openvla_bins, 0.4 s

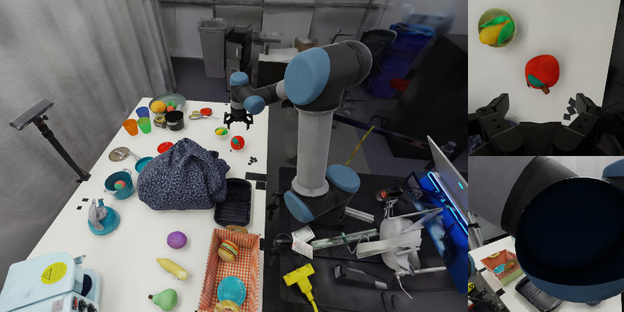R 22 -144 1162, 1 61 79, 100 1 -2, 84. Camera 910, 0 -69 -73

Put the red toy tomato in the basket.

128 131 131 128 129 128 254
